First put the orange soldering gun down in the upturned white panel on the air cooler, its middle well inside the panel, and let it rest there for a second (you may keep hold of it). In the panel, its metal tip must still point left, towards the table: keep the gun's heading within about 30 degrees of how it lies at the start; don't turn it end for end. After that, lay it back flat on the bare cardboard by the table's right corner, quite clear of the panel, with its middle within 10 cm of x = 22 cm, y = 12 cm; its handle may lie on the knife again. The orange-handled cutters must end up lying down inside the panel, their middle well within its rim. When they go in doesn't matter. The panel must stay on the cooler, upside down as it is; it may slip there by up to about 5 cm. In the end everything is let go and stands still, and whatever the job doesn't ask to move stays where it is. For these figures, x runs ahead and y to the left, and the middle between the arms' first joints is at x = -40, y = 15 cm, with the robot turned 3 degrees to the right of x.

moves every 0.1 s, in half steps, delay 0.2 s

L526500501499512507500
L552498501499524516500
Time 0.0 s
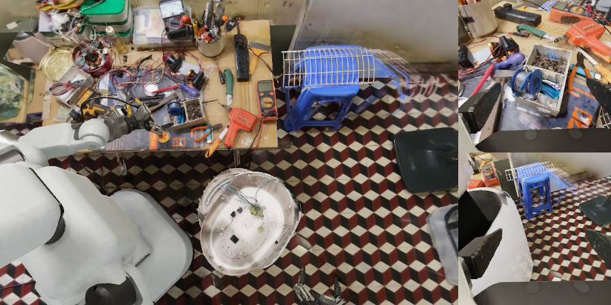C576 R573756217522556579595506469101e468728133 L441793359568558546557498418101e301758314

L570490511502528515500e560454661
L573490514504530517500
L570494517504530520500
L573494514504530520500e589392646
L573496517505530518500
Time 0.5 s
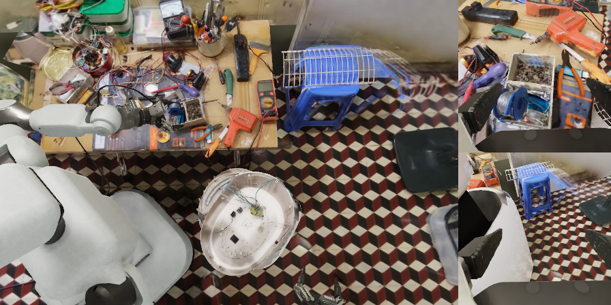C576 R573756217522556579595506469101e468728133 L455793357568567529538502408101e313750339

L575498518504532520500
L545498521504518514500e571410568
L547498523505518515500e576410557
L563504510504526517500
L548498516505518510500
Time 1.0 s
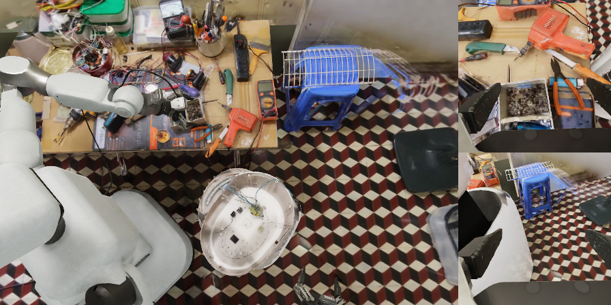C576 R573756217522556579595506469101e468728133 L471793358563577514515506401101e334727365

L544502520503516511500
L556510509501522517500e602410524
L550498515503516511500
L549500523503516511500
L559510512499522516500
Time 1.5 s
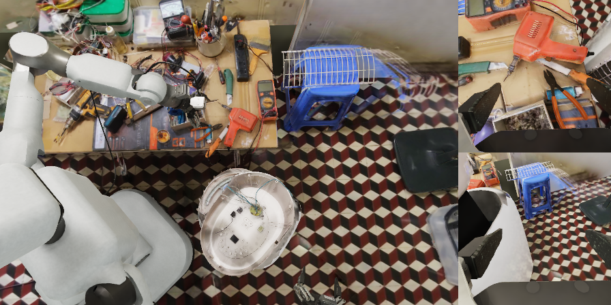C576 R573756217522556579595506469101e468728133 L484794358555583503495507400101e356709373

L553502515503516511500e589440496
L551504524503516511500e589446488
L559512515502522515500
L556506518503516511500
L549504520502514510500
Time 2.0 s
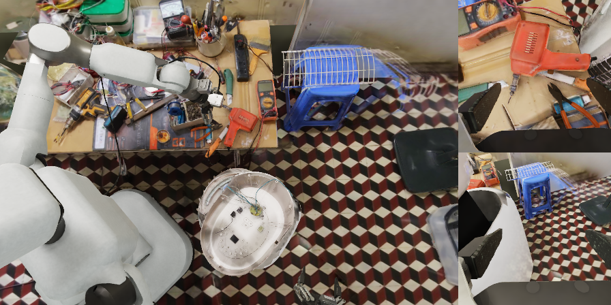C576 R573756217522556579595506469101e468728133 L496796359545589493476504403101e377697372

L546510517501516511500e594462463
L552506514502514510500e598458456
L537504522506510508500
L528504520503508505500
L525504511502508504500
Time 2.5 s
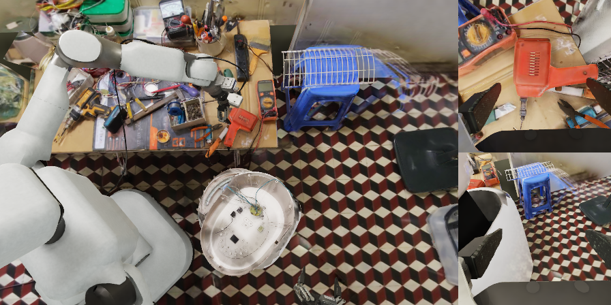C576 R573756217522556579595506469101e468728133 L509798360535593487461501408101e399690364

L522506509502506504500e544490472
L519506506e541488472
L515504510503504503500
L515502510502506504500
L516502506502506504500
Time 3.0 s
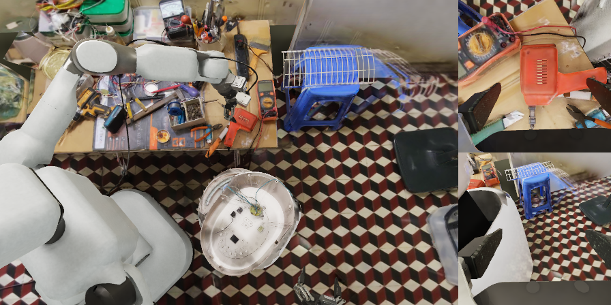C576 R573756217522556579595506469101e468728133 L514799361530594485456500410101e410689358

L516504503
L510502504
L503502503
hold
hold
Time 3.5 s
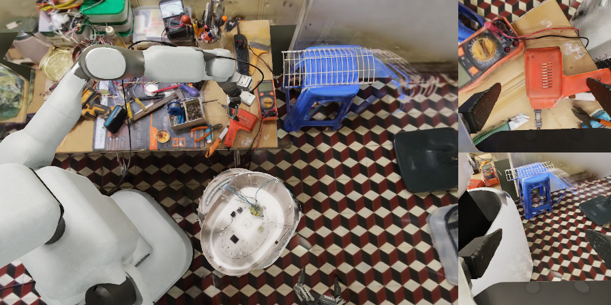C576 R573756217522556579595506469101e468728133 L517799362528595485454500411101e415690355

hold
L505524494
L508546488500502500500
L509560484
L511554488
L509542492
L508532494
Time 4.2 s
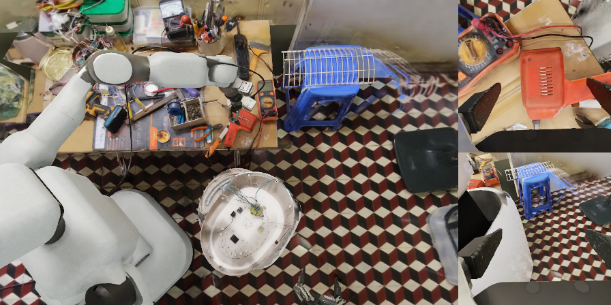C576 R573756217522556579595506469101e468728133 L518807360528595485453500412101e417695354

L507526498
L507522498
L505518497
L505516497
L506514500
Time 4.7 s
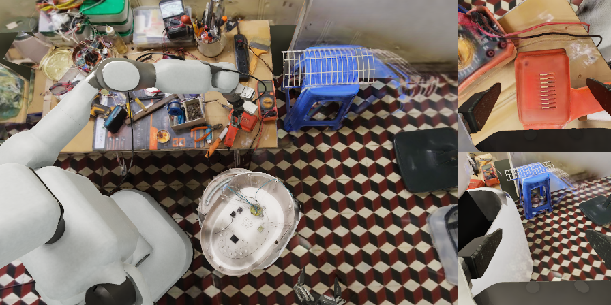C576 R573756217522556579595506469101e468728133 L520815358528595485453500412101e420701352

L506514500
L504514498
L503510497e499518501
L501504499500500500460e497514503
L501498499497500500460
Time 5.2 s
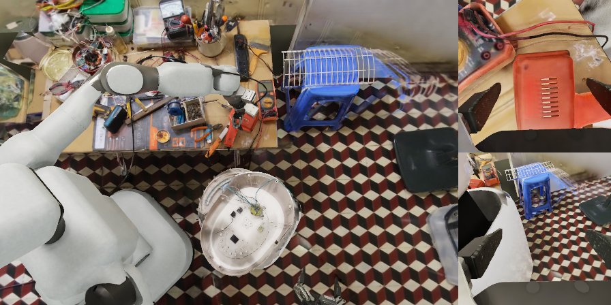C576 R573756217522556579595506469101e468728133 L521818358528595485452500412101e422704351

L499498504500500500460
L500500503500500500460
L500500500500500500460
L500500500500500500460
hold
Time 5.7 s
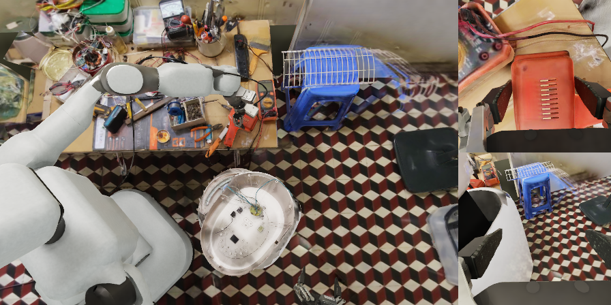C576 R573756217522556579595506469101e468728133 L521818358528595485452500412074e421705351

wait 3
L500496500
L503490500
L501486499
L503480500
L504470498
L504460501
L504440498
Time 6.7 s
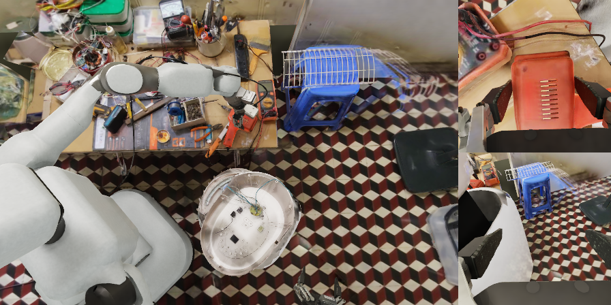C576 R573756217522556579595506469101e468728133 L520817357527595485452499412074e421704351

L504424496
L505400494
L502386491
L502374489
L502370486
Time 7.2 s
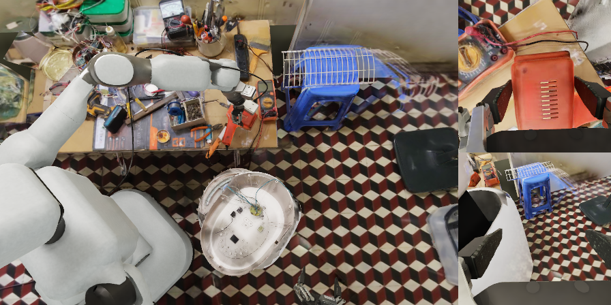C576 R573756217522556579595506469101e468728133 L519803356526595485452499412074e418694354

L499370475497502495490
L497372465498502493490
L491382447497506492490
L492388431495508490490
L488402414495510490490e460424488
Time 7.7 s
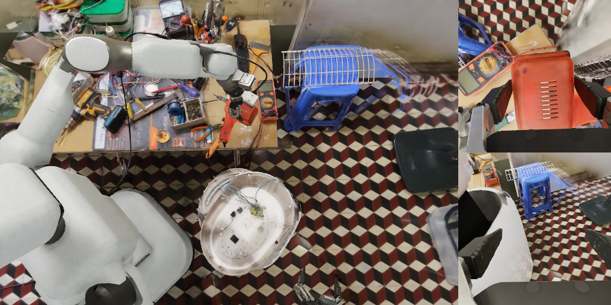C576 R573756217522556579595506469101e468728133 L517776351528595484452500412074e410676355

L486412407495512488490e461424484
L484434416497512489490
L485452430498508490490
L489458431498508490490
L493466448495506493490e489456477
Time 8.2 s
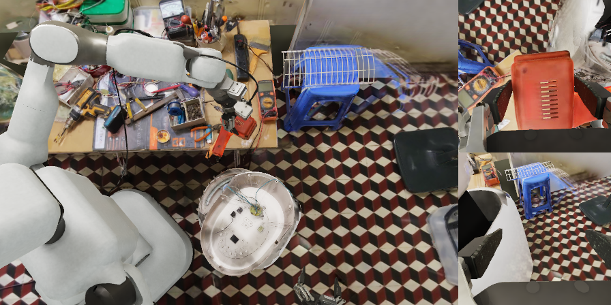C576 R573756217522556579595506469101e468728133 L513757332534592479445501416074e401662353

L496468448495506493490e491450471
L493468448500508492490
L489464428498510490490
L493472448497506492490e489466479
L494470449497506492490e490464475
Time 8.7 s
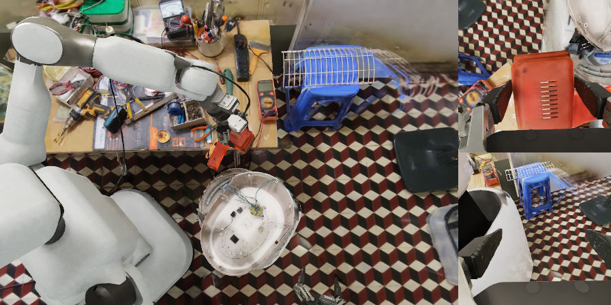C576 R573756217522556579595506469101e468728133 L511752318538589475441502419074e398654350

L493470445500508492490
L489466426495510490490
L495470445495508493490
L494470452497506492490e489476482
L497470452497506492490e489474479
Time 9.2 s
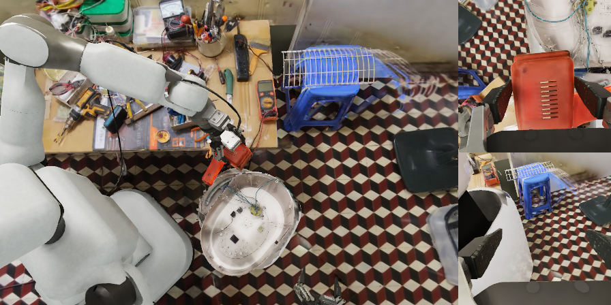C576 R573756217522556579595506469101e468728133 L508747304541586470436503423074e395649347

L493472445498508493490
L495476455498506493490
L501478469497504495490
L501480474497502495490
L502480477497502495490
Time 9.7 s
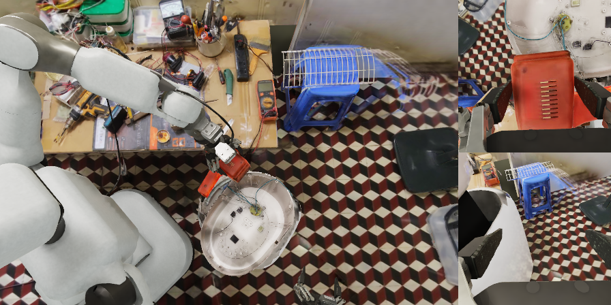C576 R573756217522556579595506469101e468728133 L506744294543584467433505426074e393645344

L500478473497504495490e495484488
L503478479497504495490e495484485
L503482484
L501486484
L500486482
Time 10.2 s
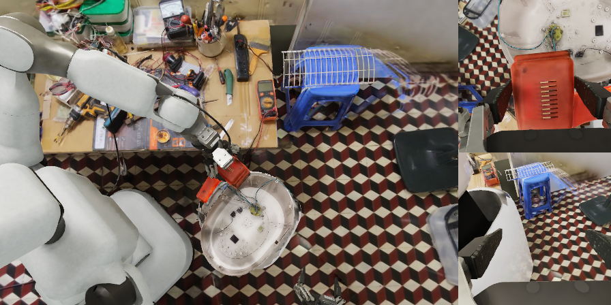C576 R573756217522556579595506469101e468728133 L506742289544582465432506427074e393643342

L502484483498502496490
L503486487
L504486493
L505486497
L507486495
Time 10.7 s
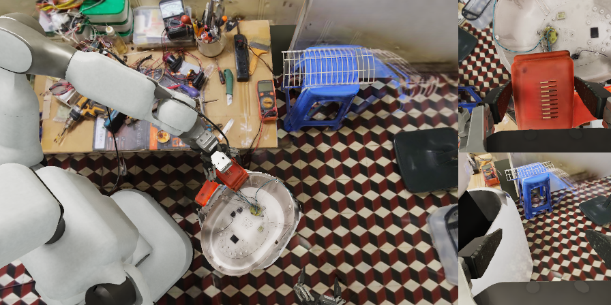C576 R573756217522556579595506469101e468728133 L505741287544582464431506428074e393643342

L507484495
L505484497
L506488500
L503494500
L503496500
hold
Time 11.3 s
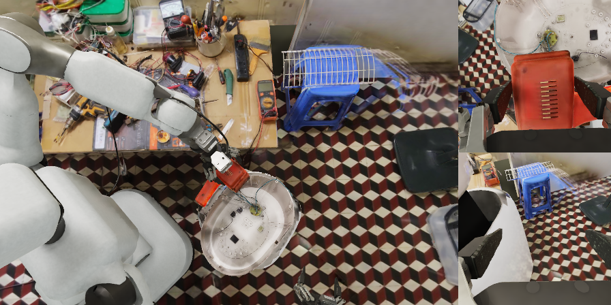C576 R573756217522556579595506469101e468728133 L505740286545582464431506428074e393642342

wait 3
L507500474
L514502451498500496490
L517508430498502496490
L514512424497502497490
L510512431497504497490e535520499
L510510434497504497490e536526505
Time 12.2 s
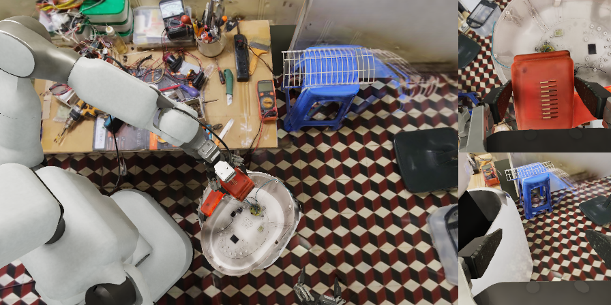C576 R573756217522556579595506469101e468728133 L509739277548579463432507427074e397642339

L513512431497502497490
L515512420497502497490
L517510421497502495490
L517508424e548534494
L515508425497502497490e549540499
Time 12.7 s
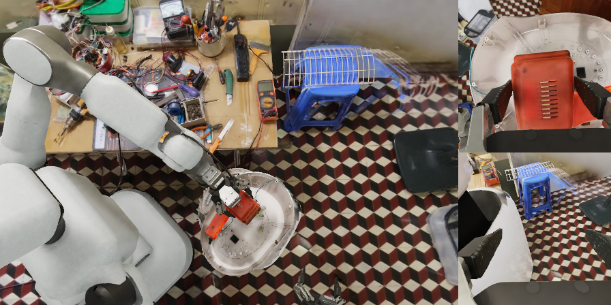C576 R573756217522556579595506469101e468728133 L513741260551576461432508427074e406647337

L518518422496502496490
L520528429496502496490
L513528450e549578520
L508536470
L507538480
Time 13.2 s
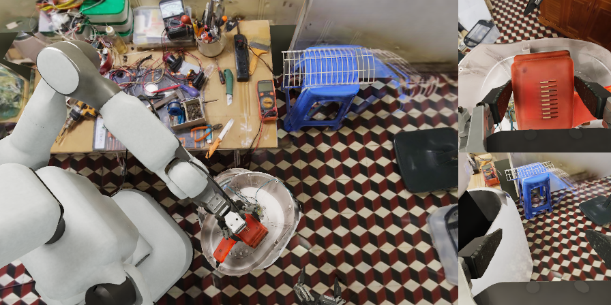C576 R573756217522556579595506469101e468728133 L518744244554574459432509427074e417656336

L501536487
L499528489
L501524490
L500522492
L498520490e507524504
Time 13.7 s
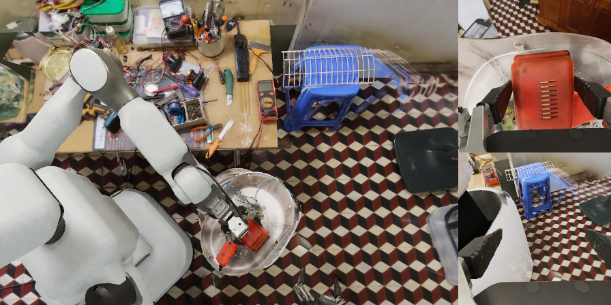C576 R573756217522556579595506469101e468728133 L520752242554573458432509427074e424673341

L497520495
L497522495e506520502
L496516496
L496518496
L496524496
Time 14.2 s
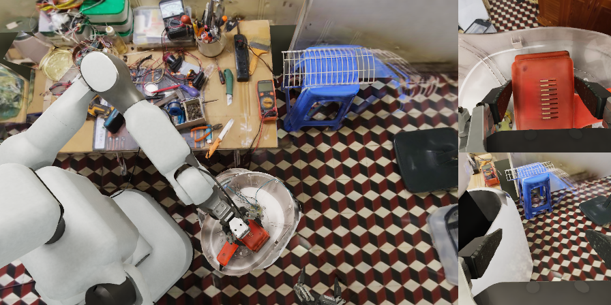C576 R573756217522556579595506469101e468728133 L521755241554573458432508427074e425680343

L494522498
L493520499e501502499
L492516500e500494497
L492516500
L492516500
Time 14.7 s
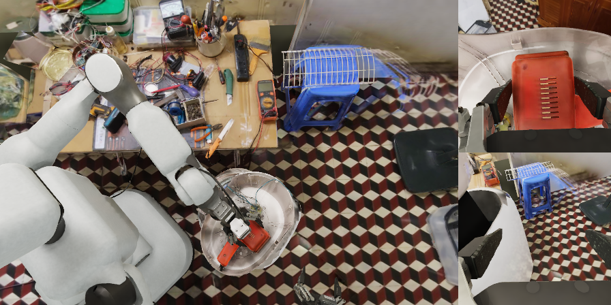C576 R573756217522556579595506469101e468728133 L522756240555572457432509427074e426684343

L492516500
L492516500
L492514500
L492514500
L493512499
L493512499
L494512500e500494497
L494512500e500492497
L492512500e500492497
L492512500e500492497
L494512500
L494512500
L493512499e501496499
L493512499e500494497
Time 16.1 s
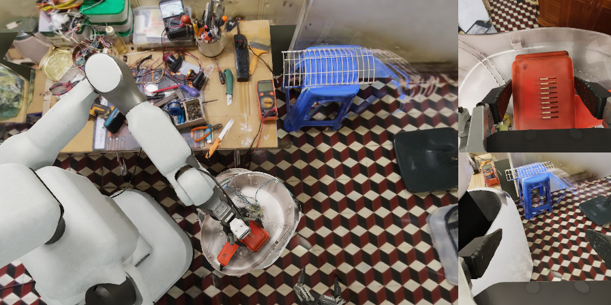C576 R573756217522556579595506469101e468728133 L522756240555572458432509428074e426683343

L493512499
L494512500
L494512500
L493512499
L493512499
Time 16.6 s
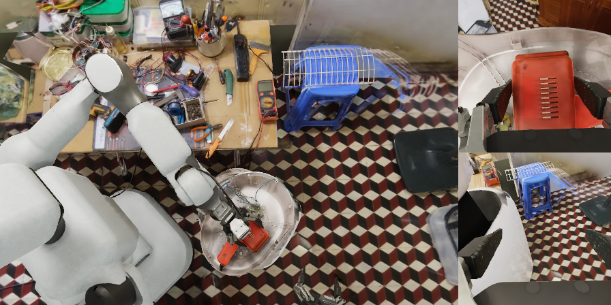C576 R573756217522556579595506469101e468728133 L522756240555572458432509428074e426684343

L493512499
L494512500
L494512500
L493512499
L493512499
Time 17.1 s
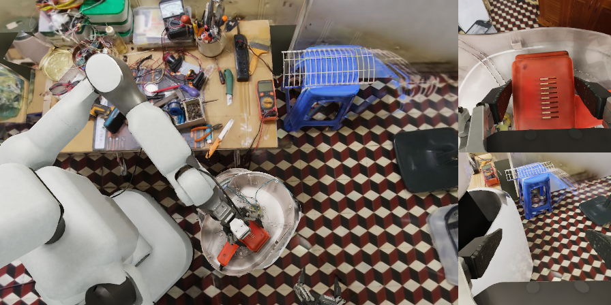C576 R573756217522556579595506469101e468728133 L522756240555572458432509428074e426684343

L493512499
L494484500
L497458500
L498420509e477428493
L508384515e466406494
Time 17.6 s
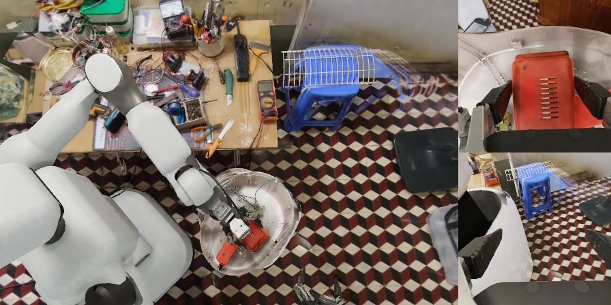C576 R573756217522556579595506469101e468728133 L520756241553574459431508428074e425682343

L503410545502496494490
L491454561504494501490
L477478565503496505490
L487480539e460448502
L490480542501498499490e459440498
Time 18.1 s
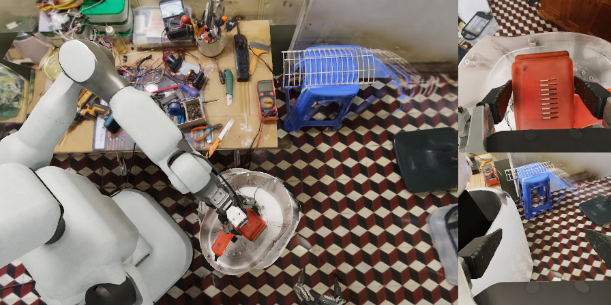C576 R573756217522556579595506469101e468728133 L517743251550578461432507427074e418669345

L482482553504498501490
L479484569503496503490
L490482545e460460499
L488482540501498501490e463452491
L482484553503498503490
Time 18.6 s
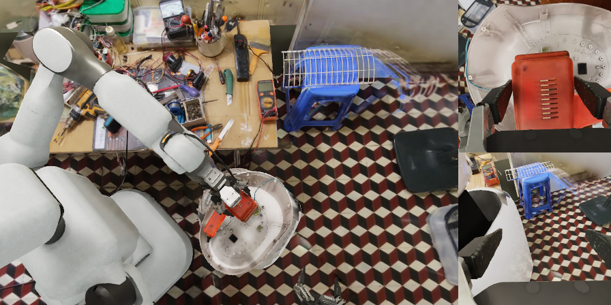C576 R573756217522556579595506469101e468728133 L511743264547581464434506425074e408661348

L481484569504494504490
L491484546e465462491
L494486540501498501490e471456482
L491492556503498503490
L493496574504496504490
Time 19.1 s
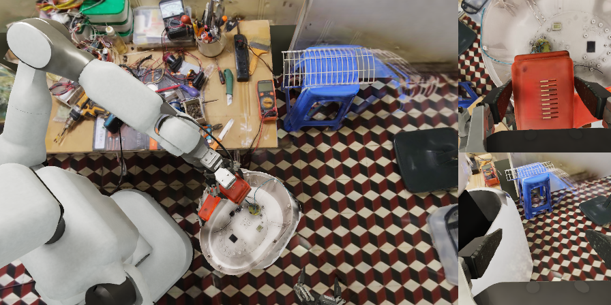C576 R573756217522556579595506469101e468728133 L506743277543584468436504423074e399653348

L501488549e475470486
L505492545501496499490e483466477
L505500558504498501490
L504510573504496504490
L508498548e495480482
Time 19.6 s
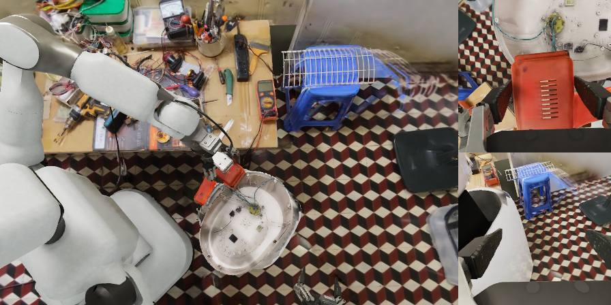C576 R573756217522556579595506469101e468728133 L502746291539587471437503422074e395647345

L512504543501496501490e506478476
L516512551504498501490
L521520567506496502490
L518510543
L522512536501498501490e519500488
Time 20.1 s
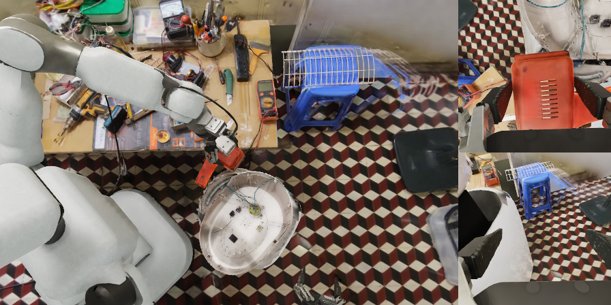C576 R573756217522556579595506469101e468728133 L503752306536590476439502421074e396646343

L527520542501498501490e529506488
L532530558503496503490
L524516540
L526516534501498501490
L531522538501500501490
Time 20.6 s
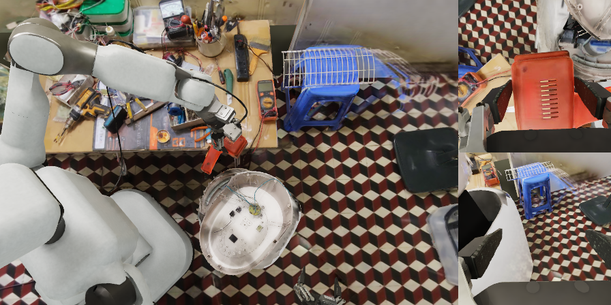C576 R573756217522556579595506469101e468728133 L506760318532592479442501419074e401649343

L536532553504498501490
L528516538
L529516534501498501490
L531524541501498501490
L534534555503498503490
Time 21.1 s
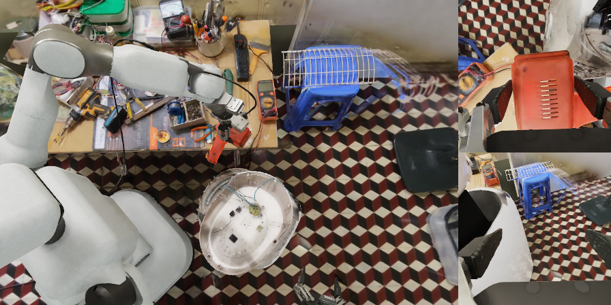C576 R573756217522556579595506469101e468728133 L510768329528594481443501418074e408655344

L526518537
L530518532501498499490e519536509
L532528536503498500490e522546511
L532540545501498501490
L527520524
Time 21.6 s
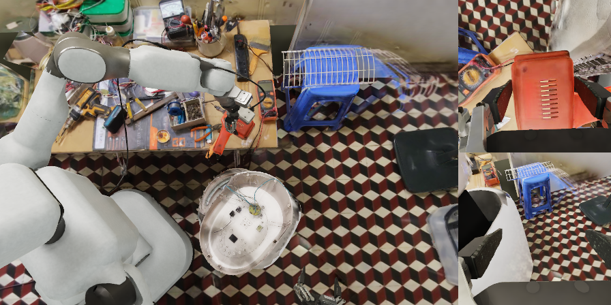C576 R573756217522556579595506469101e468728133 L514778340525596484445501417074e415664344

L526526525501498499490
L526538528503498500490
L526554534
L521530521500500500490e515548508
L519534514e509550511
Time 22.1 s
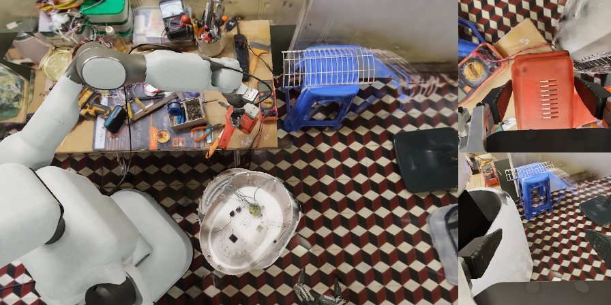C576 R573756217522556579595506469101e468728133 L518790348522597486446500416074e421675345

L524542503
L519560506
L514534502
L514530502
L519532503
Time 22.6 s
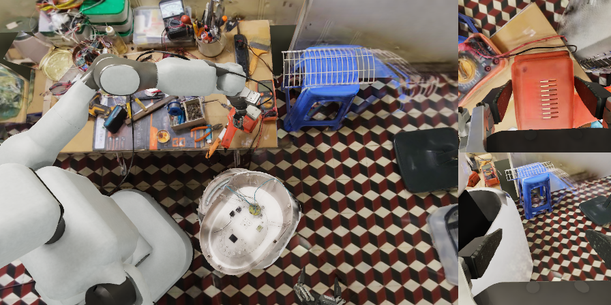C576 R573756217522556579595506469101e468728133 L520804351521597486446500416074e425688346

L514538502e503548505
L511530499e499544507
L517516496
L515510498
L514504499
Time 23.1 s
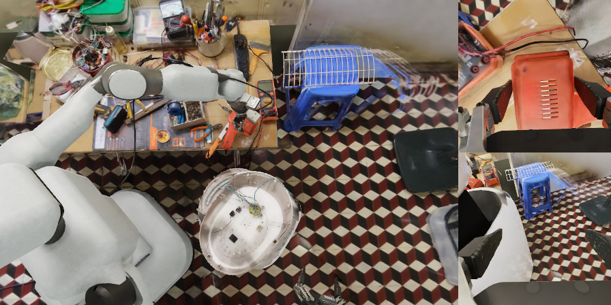C576 R573756217522556579595506469101e468728133 L520814352521597487446500416074e426698346

L514502496
L513496498
L513496498
L514500499e497516503
L513504498e496520504
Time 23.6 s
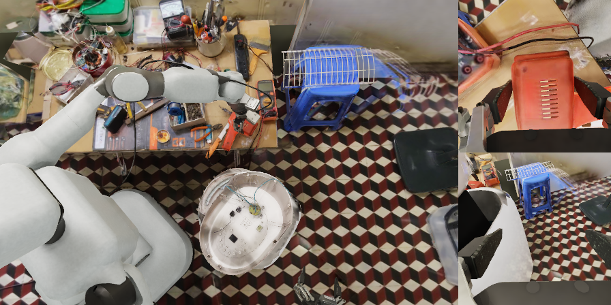C576 R573756217522556579595506469101e468728133 L520818352521597486447500415074e427701346

L511506497
L508506497
L500500500500500500490
L500500500
hold
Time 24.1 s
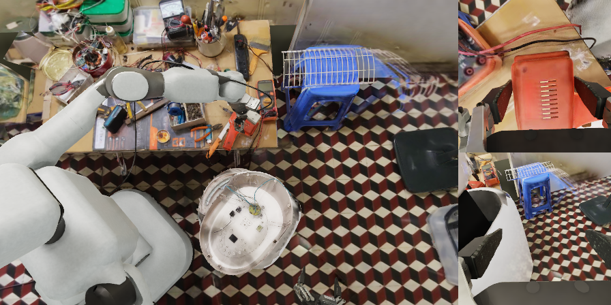C576 R573756217522556579595506469101e468728133 L521818353522597486447500415074e426703347

hold
L500500500500500500524
L500500500500500500523
L501500499500500500521
L503498497500500500508
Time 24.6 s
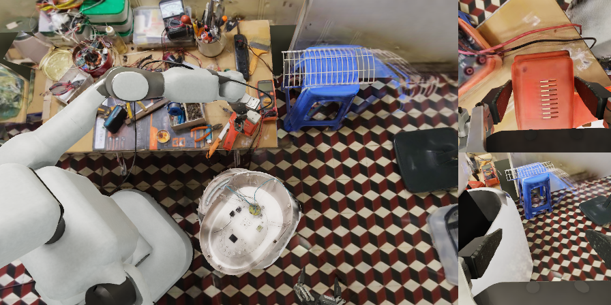C576 R573756217522556579595506469101e468728133 L521818353521597487447500415082e426703347

L503498497
L503498497
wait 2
L501472499
L501444499
L490418499500494497500
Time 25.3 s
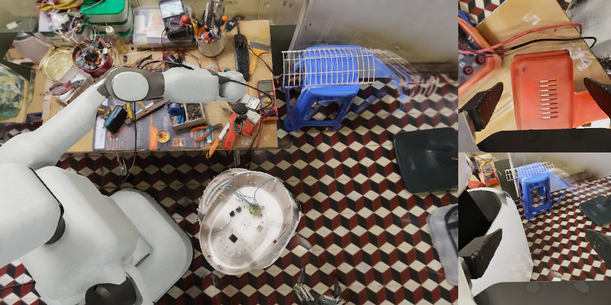C576 R573756217522556579595506469101e468728133 L521818353521597487447500415096e425702347

L476412497500486497500
L451442483499478499489
L437472471498470496489
L424498465497468497484
L424500462496470499490e441456528
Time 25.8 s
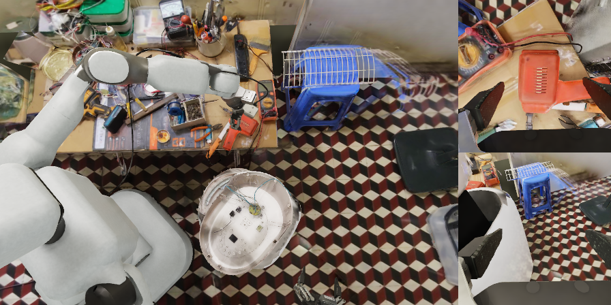C576 R573756217522556579595506469101e468728133 L516802353525596492460503409091e416689354

L424500468499470499486e446460522
L424502478500468497490
L422504473499468499486
L426502466497468497490e458468511
L430500467497468497486e466460502
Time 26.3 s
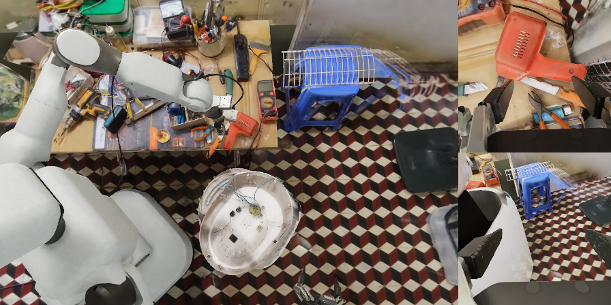C576 R573756217522556579595506469101e468728133 L499802347530595500490503401071e400681362

L424502478500468500490
L422502479500466497486
L425502473498468496490
L451504477497482500494
L458504481497484500490
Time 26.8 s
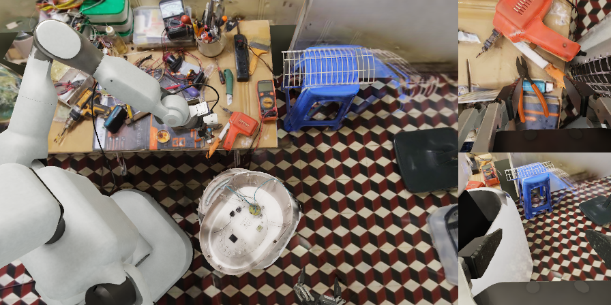C576 R573756217522556579595506469101e468728133 L482802342532594509521502402051e391676365

L461500490500480497492
L455500484499480499494
L468500488500488500500
L477500490500490500492
L478500491499490499492
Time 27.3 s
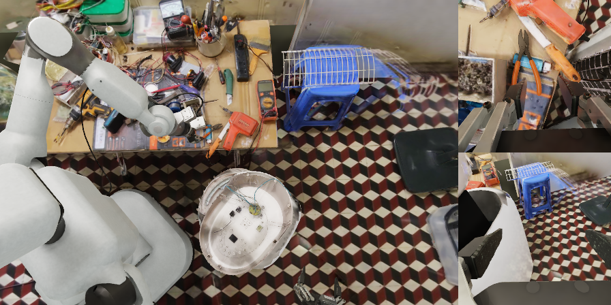C576 R573756217522556579595506469101e468728133 L472802338532594514537501407040e386677366

L478502491499490499494e481518510
L480502493497492500500e482520511
L482502490497492500500
L484500494499492499500
L483500493499492499500
